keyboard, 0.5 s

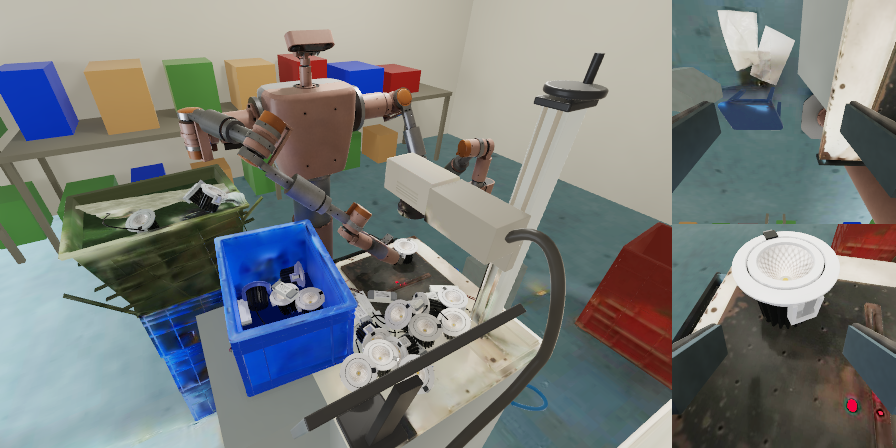R 194 731 881, 57 66 49, 65 0 -76, 78. L 476 670 991, 0 100 2, -87 1 -50, 78. Camera 797, 0 56 83, 100 0 0

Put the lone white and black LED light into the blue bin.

R> d14 f13 w10 i1 l1
